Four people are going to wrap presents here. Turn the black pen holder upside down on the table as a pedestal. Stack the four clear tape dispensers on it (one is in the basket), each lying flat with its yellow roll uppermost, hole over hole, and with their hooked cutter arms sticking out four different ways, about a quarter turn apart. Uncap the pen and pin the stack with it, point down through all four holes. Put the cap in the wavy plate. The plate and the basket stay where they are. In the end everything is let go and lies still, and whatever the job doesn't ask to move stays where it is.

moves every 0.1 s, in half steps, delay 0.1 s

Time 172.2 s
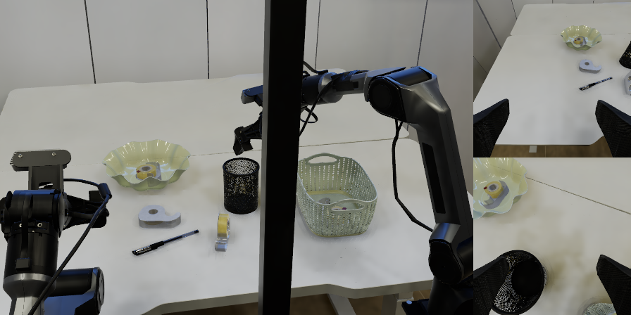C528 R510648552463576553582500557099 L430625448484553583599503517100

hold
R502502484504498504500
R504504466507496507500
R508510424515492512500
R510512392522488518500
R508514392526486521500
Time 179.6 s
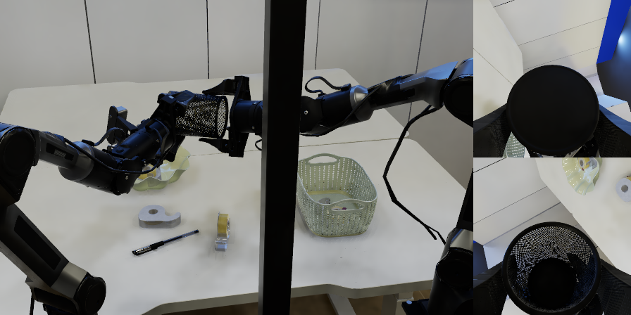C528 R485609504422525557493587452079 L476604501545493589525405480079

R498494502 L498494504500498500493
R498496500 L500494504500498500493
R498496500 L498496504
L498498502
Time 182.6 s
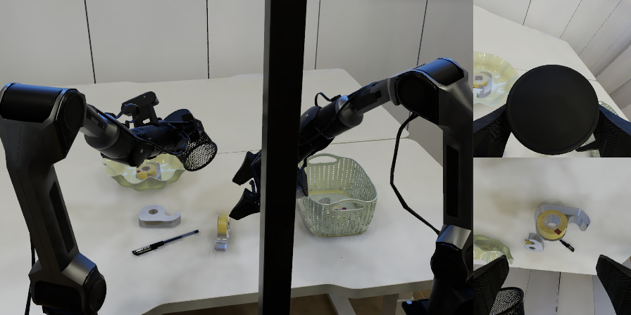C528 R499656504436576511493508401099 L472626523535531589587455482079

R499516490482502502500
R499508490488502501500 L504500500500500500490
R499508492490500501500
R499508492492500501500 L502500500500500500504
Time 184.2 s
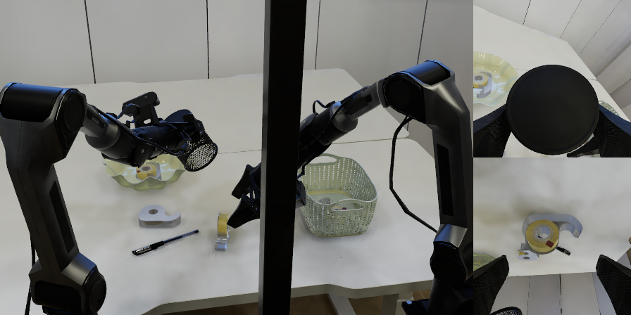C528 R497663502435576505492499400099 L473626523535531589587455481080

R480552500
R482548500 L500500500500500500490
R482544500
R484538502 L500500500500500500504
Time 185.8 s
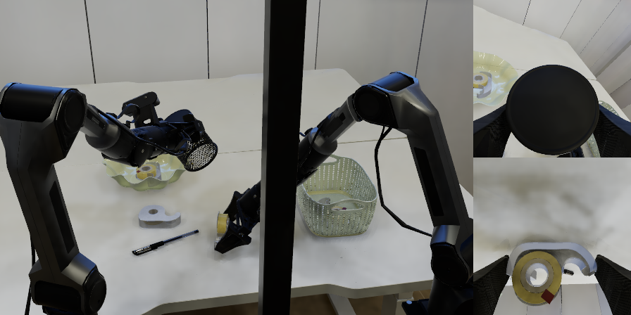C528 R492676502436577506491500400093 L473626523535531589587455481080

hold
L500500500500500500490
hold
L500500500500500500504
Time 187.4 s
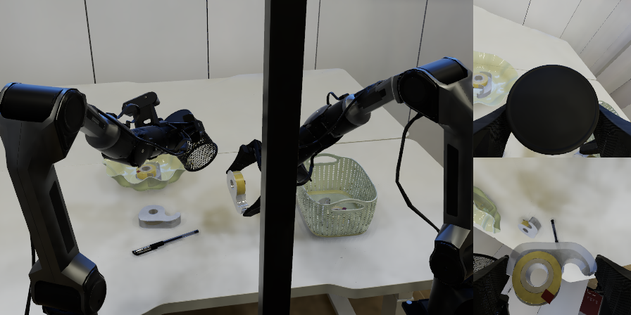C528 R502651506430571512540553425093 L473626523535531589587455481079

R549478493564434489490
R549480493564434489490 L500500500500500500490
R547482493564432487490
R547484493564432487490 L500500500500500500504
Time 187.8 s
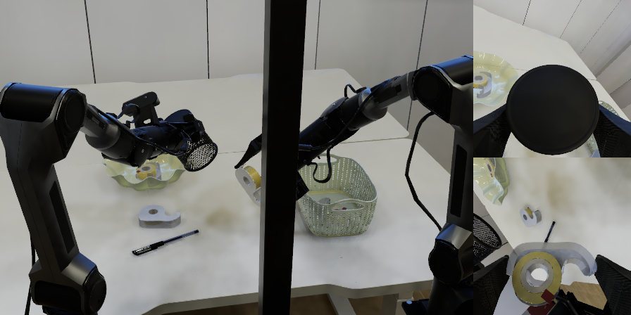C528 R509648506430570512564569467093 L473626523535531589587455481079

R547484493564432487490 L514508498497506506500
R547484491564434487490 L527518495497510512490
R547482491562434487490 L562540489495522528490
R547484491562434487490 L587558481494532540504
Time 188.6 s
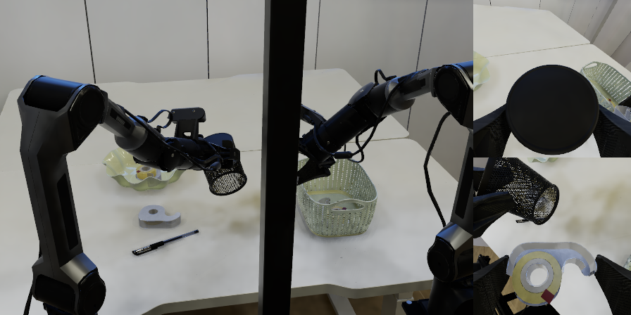C528 R523642507431572511561548563093 L496641518546548574588484455079

R547484491562432485490 L589580473500538538500
R547484491562432485490 L571580478501530530490
R545484491558436484490 L540574486500518518490
R543484491556438484490 L521566492501510510504
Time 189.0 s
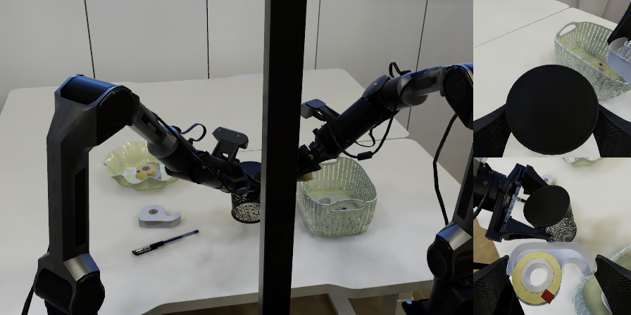C528 R531639507434574511530513595093 L509657514550559564579500438079

R535488490541450488490 L508548501
R527490491529464491490 L502536500504502500490
R515492494517480496490 L498524498
R509494495508490497490 L496518496502502498504
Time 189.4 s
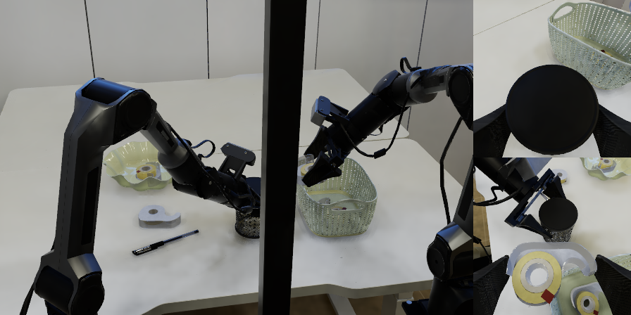C528 R534638507435575510512497599093 L510662514550558564578502438080

R505494494 L496510496
R505494494 L496506496500500500490
R504494496 L494504497
R502494496 L492504497500498500504
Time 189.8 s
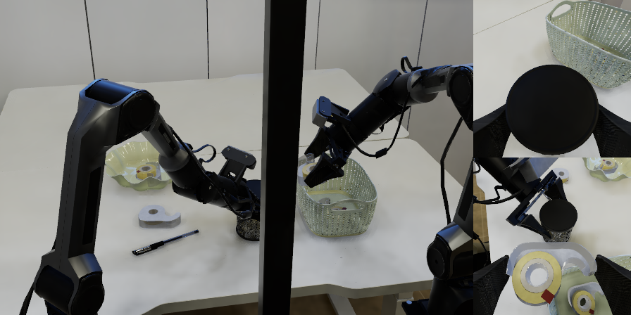C528 R535638507435576510510496599092 L510662514550558564578502437079

R502494496 L494504495
R502496498 L494504495498500500490
L496502498
L496502498500500500504
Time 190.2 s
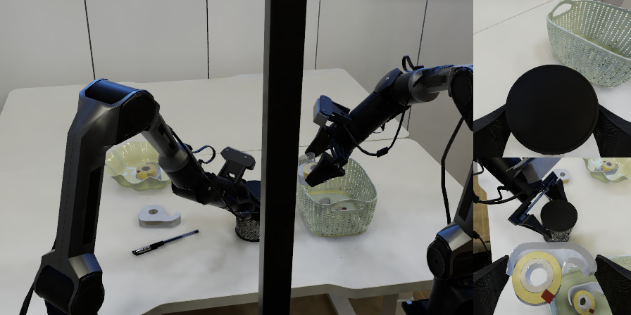C528 R535638506435576510510495599092 L510663514550558564578502437080

L496502500
L496502500500500500490
hold
L498502500498500502504
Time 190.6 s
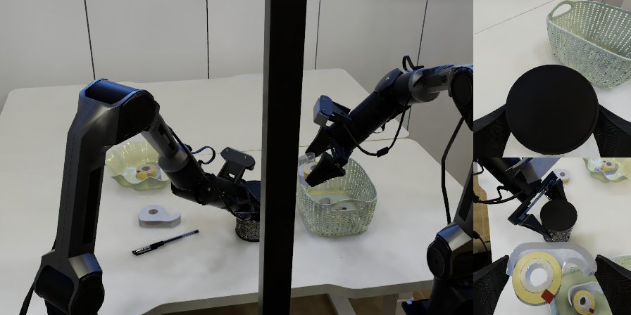C528 R535638506435576510510495599092 L510663514551557564578502437080

hold
L498502498498500502521
L498502498498500502521
L500502500500500500513
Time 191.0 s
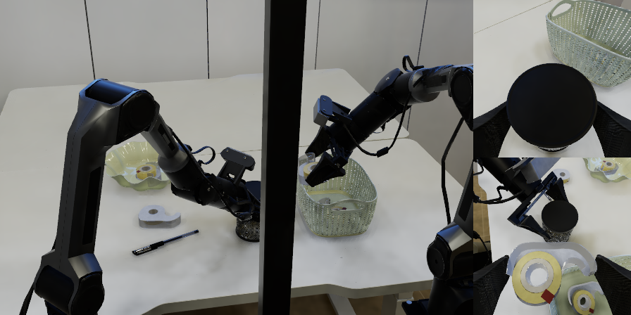C528 R535638506435576510510495599092 L510663513550558564578502437098

hold
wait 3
L498486498
L496476496
L491448489
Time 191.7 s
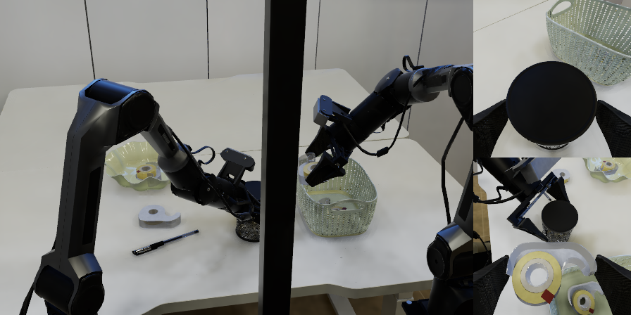C528 R535638506435576510510495599092 L510662513551558564578502437099

L486428482
L480416482498498502500
L476414481
L468426501492494501500
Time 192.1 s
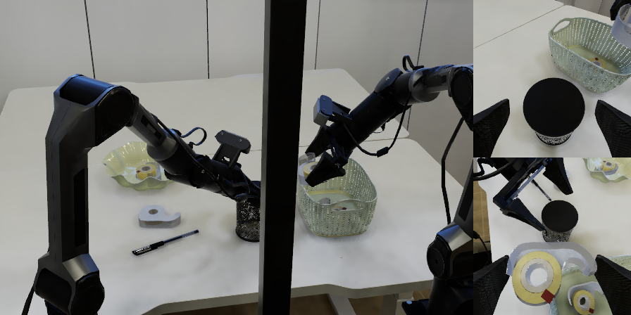C528 R535638506435576510510495599092 L506649511550557565578502438099

L465434522490490501500
R475508503498492500490 L451456561484480500500
R453514505496484500490 L440474588480474502500
R413530509494474499490 L430490607478468502500
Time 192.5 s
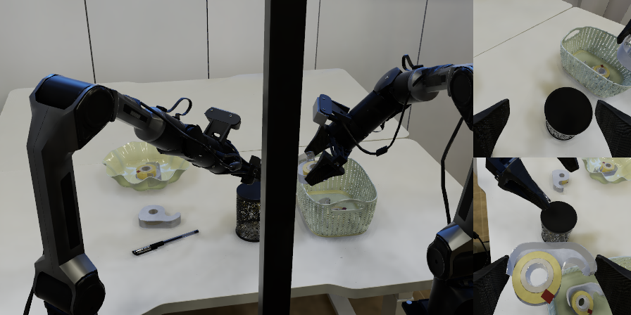C528 R532638507435575509507495600092 L499640519544562565583498445099

R384544510490466497490 L423506614475466503500
R390544508492470497490 L419512616477466506481
R409538504494476497490 L417512616477466506481
R448526498496486500490 L415510616479464504490
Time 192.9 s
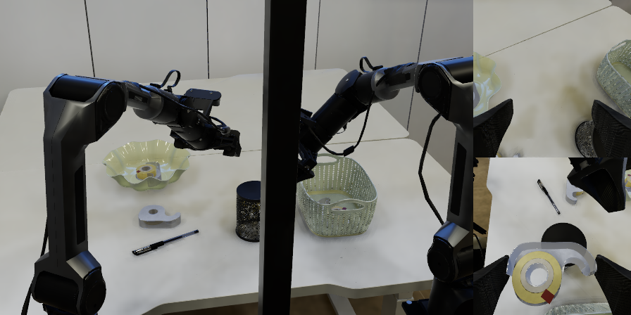C528 R515644509436576495489498599092 L487641539530570565593495463082

R476516497496494500490 L413510613481464504500
R492510497 L407520601481464504500
R494506495 L402530590479464506500
R494506495 L394550569477464508500
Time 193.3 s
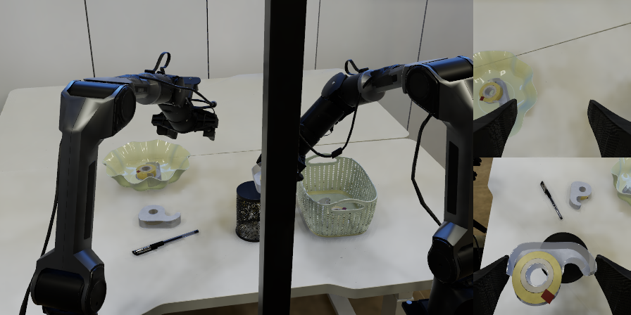C528 R513645509436576493487498599092 L472643557515577563598494483081

R494508495 L390564552475464507500
R496506496 L389574536473464507500
R496504498 L390576528473466507500
L416558517479474506500
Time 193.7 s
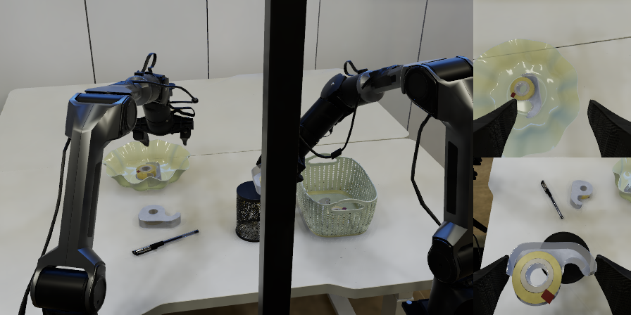C528 R513646509436577492487499599092 L454655565500585553600498503081

L441540510485480504500
L469518505494488503500
L490504503
hold
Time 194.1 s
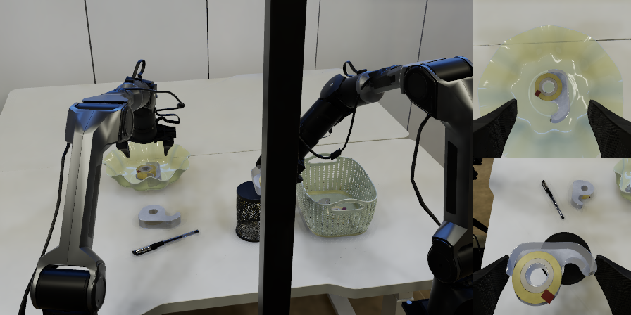C528 R513646509436577492487499599092 L445660566494588548599500512081

hold
hold
L501506506
L503516508500496500500
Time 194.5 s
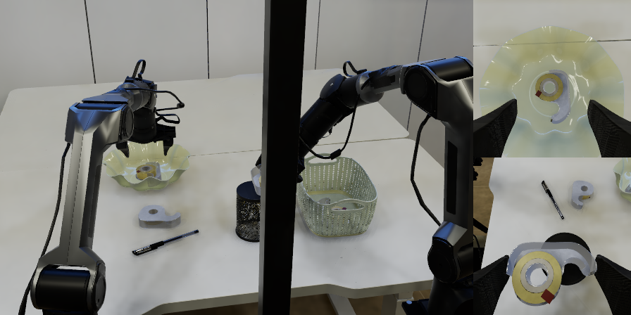C528 R513646509436577492487499599092 L445660567494587548599500513081

L502538516498494500500
L504556523500490500500
R495500508500500504490 L501560526500492500500
R491502513499502508490 L499558528
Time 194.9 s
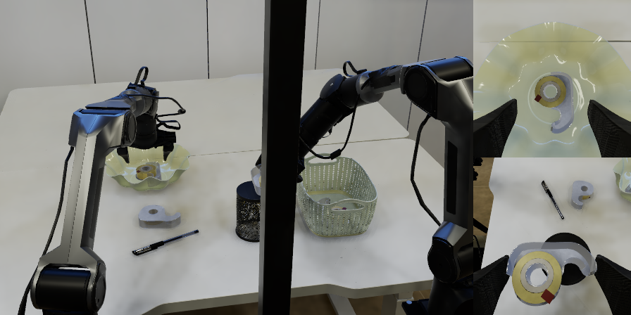C528 R512646509435576492487500599092 L444670570491588546598501518081

R477506526500500516490 L503546530
R468508537500500522490 L501536530
R469512543502500522490 L499524524504500498500
R473516541502502522490 L498516518
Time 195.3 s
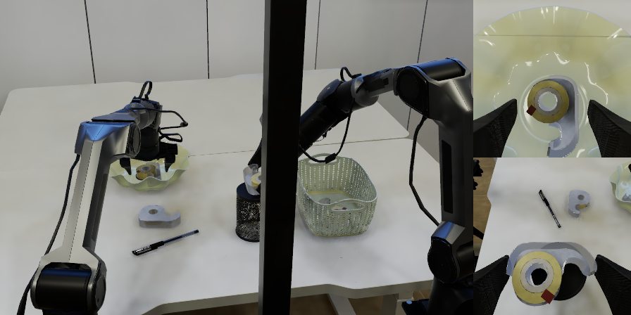C528 R507648513429569490487500599092 L445676573491589546598501518081

R483520530502502514490 L501506512
R492522519501502508490 L501500510
R500516514 L501496508504500498469
R503512512 L501496508504500498469
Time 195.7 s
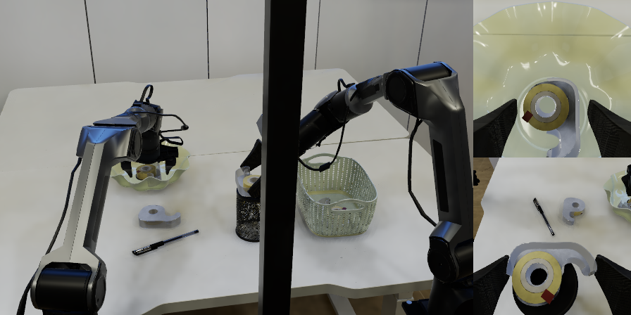C528 R504651515424564489486500599092 L445677573491588546598501518068

R505508511 L501496508504500498482
R507506511 L501496506502500498490
R507504509 L501496506502500498490
R507504509 L502496504502500498490
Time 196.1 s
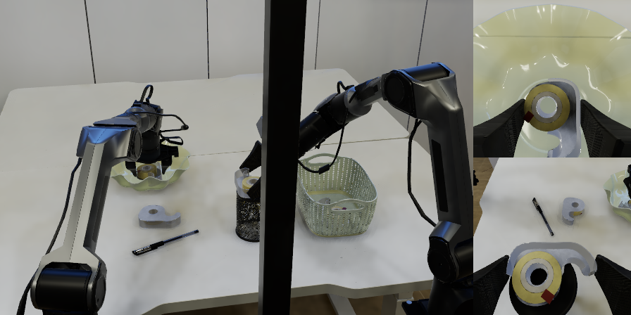C528 R504651516424564490486500599092 L445677574491588547598501518061

R507504509
R507504509
R505504507
R504502502
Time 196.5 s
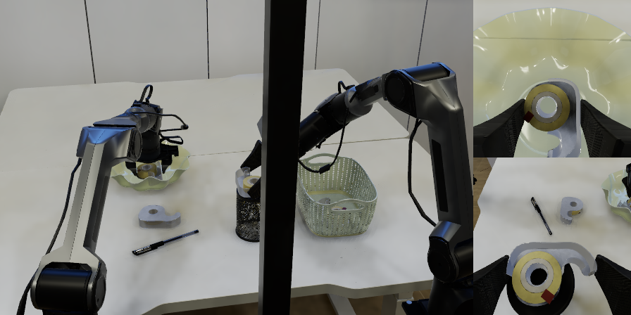C528 R505652517424564491487499599092 L445677574491588547598500518061

hold
hold
hold
R500502498500500500514
R500502498500500500508
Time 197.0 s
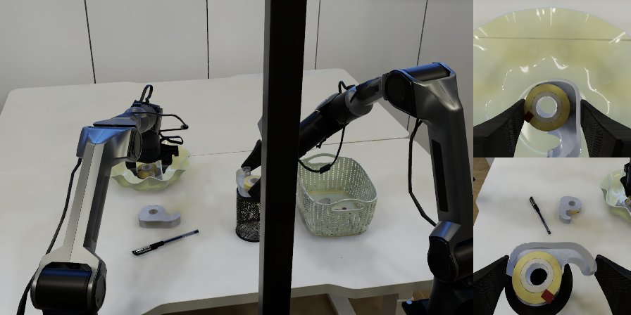C528 R505652517424564491488499599093 L445677574491588547598500518061

R500502498500500500506
hold
hold
hold
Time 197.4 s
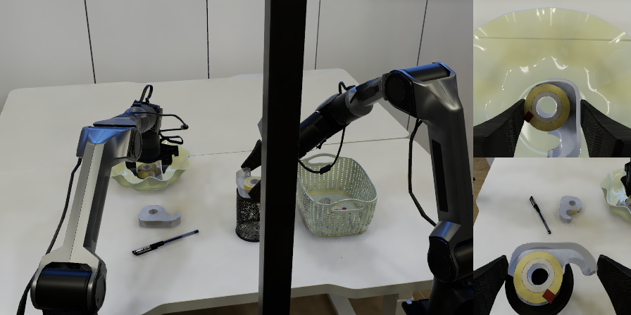C528 R505652517424564491488499599099 L445677574491588547598500518061

R504490500 L500490498
R506482501 L500480496
R514464502 L503452490
R520446500 L504428484
R526434499498500502500 L511408471494506501490
R526428499496504502500 L520398460492512503490
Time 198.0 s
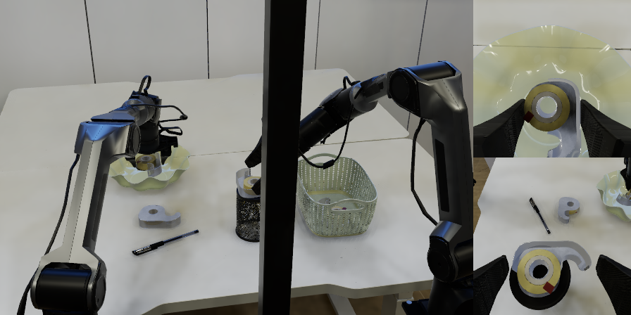C528 R508645517423564492490500599099 L445665573492588547598500518061

R530430499484520502500 L546408443489530505490
R532432499472534503500 L574420430487546505490
R536436500457548505500 L600446414483562504490
R539444496445558508500 L613466402481572506490
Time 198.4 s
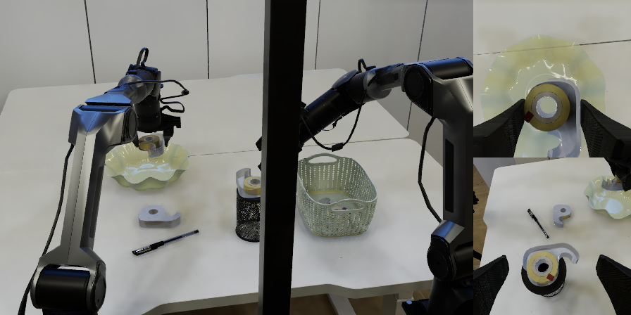C528 R513636519421562498506511599099 L453651564499589545600501498061

R541448494438564511500 L618474394483580504490
R539448494436566515500 L618474392487582505490
R539446496438568519500 L616472394494584501490
R538446498437568521500 L614470394498584500490
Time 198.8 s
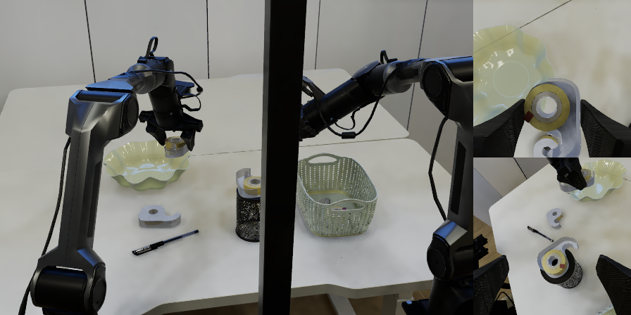C528 R520627518418557509542549577099 L473645546519592535587502450061

R538444500439568524500 L613470390500584498490
R540444502439566526500 L611472389502584498490
R540444502439566528500 L607480383502584496490
R540446502438564532500 L600490376502584496490
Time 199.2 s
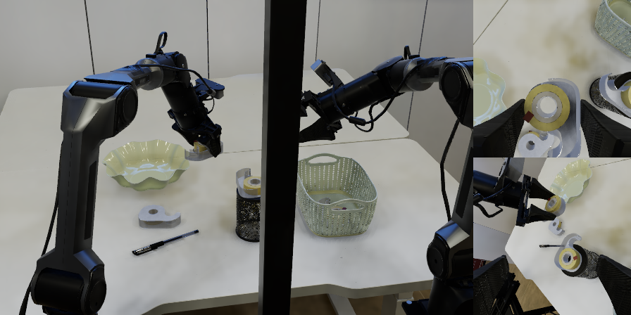C528 R527618518417551522555575536099 L489640529535590526556502417061

R540448500440562534500 L588504371501582494490
R538450500444558534500 L578512372499578494490
R530460501457546527500 L557514398498560496490
R522470500470532521500 L543510422496544496490
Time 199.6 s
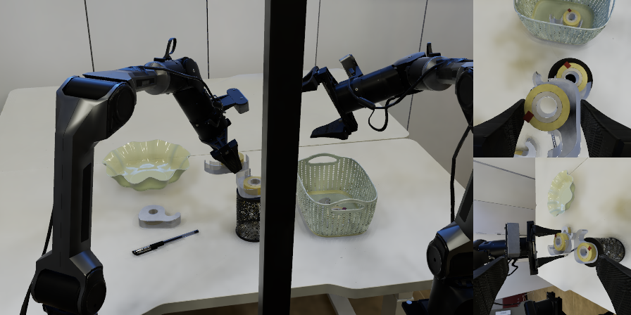C528 R532612518417546532548588498099 L500641513545588513523503403061

R512482501483518512500 L523506452496524498490
R506490501493508505500 L513504469496514500490
R502494500 L508504479494508501490
R502496500 L506504483494506501490
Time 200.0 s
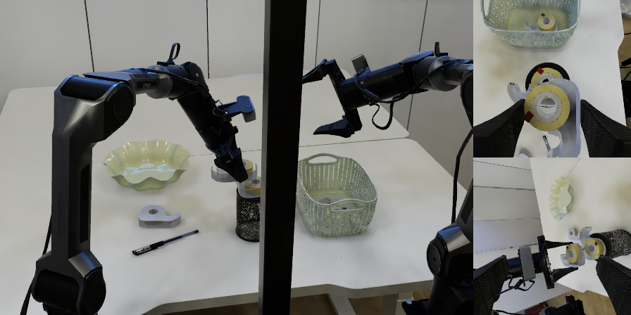C528 R533610518417544534543590489099 L502641509547588510515503401061

R502494500 L506504483494504501490
R502494500 L508504485496504500490
R502496500 L505504487
L503504490
L501502494
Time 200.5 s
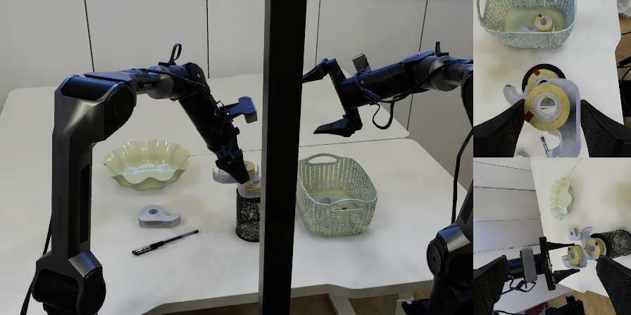C528 R533609518417544535543590489099 L502641508547588508514502401061

hold
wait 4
L509500507
L517502514
L530508521500500498490
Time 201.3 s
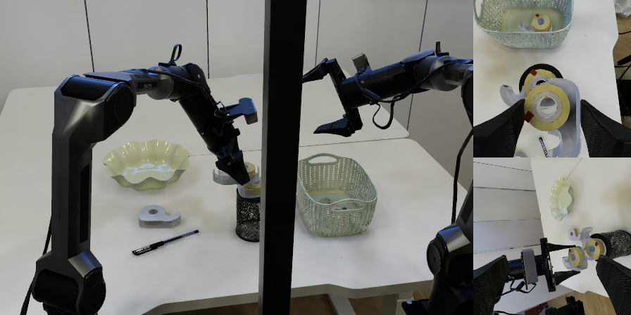C528 R533609518417544535543590489099 L503641507547588508512502401061

L537518528500500496490
L531526526
L524530519
L514524518
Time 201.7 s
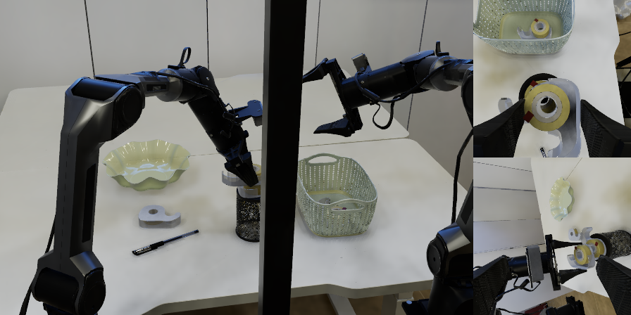C528 R533609518417544535543590489099 L508644509548588505511500401061

L508518517
L504512515
L503510512
L503510510
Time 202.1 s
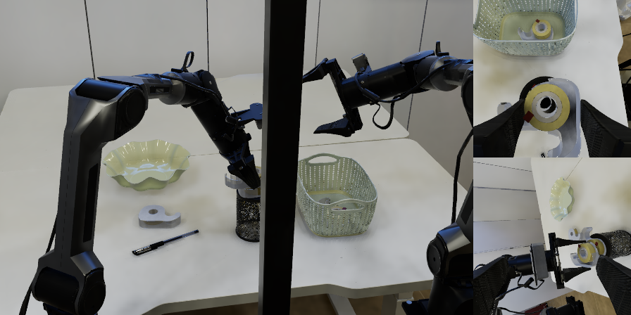C528 R533609518417544535543590489099 L508645510549587506512501401061

L501512510
L503510510
L503510510
L501508508
L501502506
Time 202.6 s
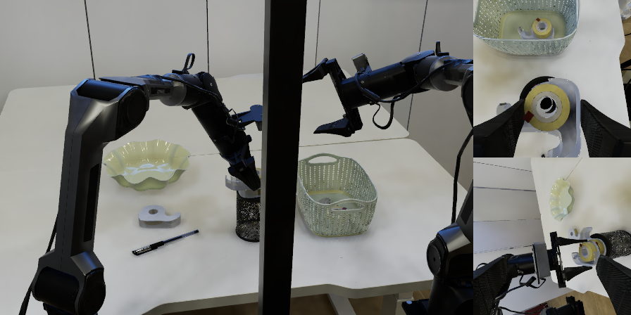C528 R533609518417544535543590489099 L509647511549587506512501401061

L500500504
hold
hold
L500498500500500500520
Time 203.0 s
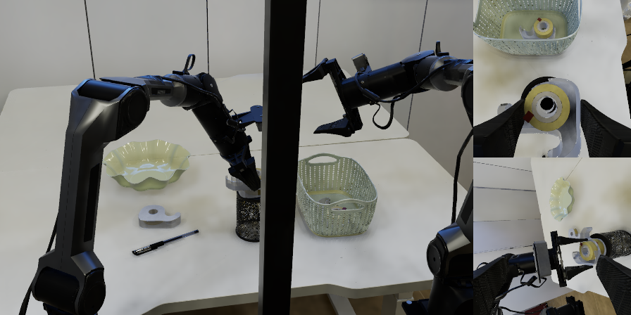C528 R533609518417544535543590489099 L509647511549587507512501401064

L500498500500500500520
L500498500500500500513
hold
hold
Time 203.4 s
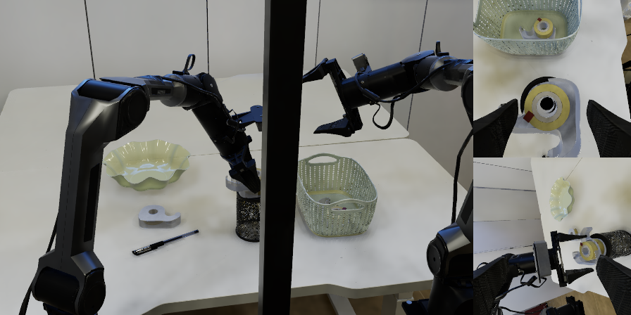C528 R533609518417544535543590489099 L509646511549587507512501401079

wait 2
L496488500
L492474501
L482450500500496500500
L470430499498494502500
L449432507497476506500
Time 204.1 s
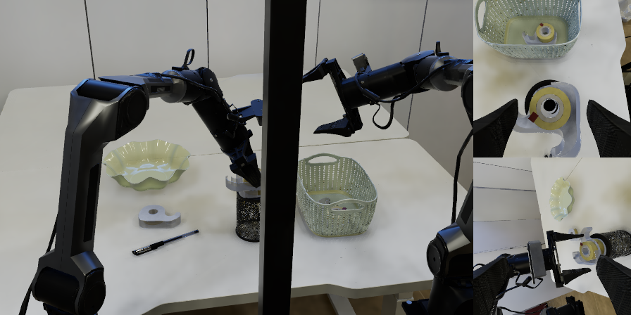C528 R533609518417544535543590489099 L508641512550587508513502401079

L432444517497458508500
L412470531497436508500
L401488542497420508500
L392508547499412506521
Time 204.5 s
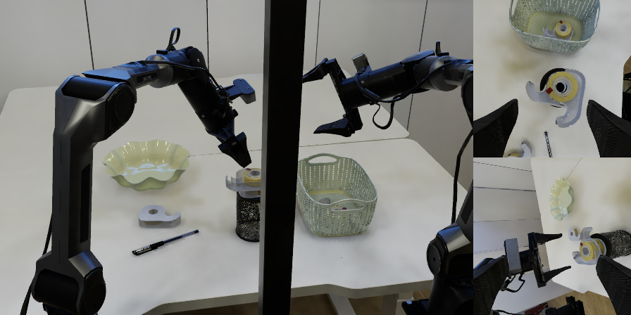C528 R533609518417544535543590489099 L497634516542589520541501409079

L388516548502408504521
L387538536500410502511
L389556526496412502500
L390584510492418501500
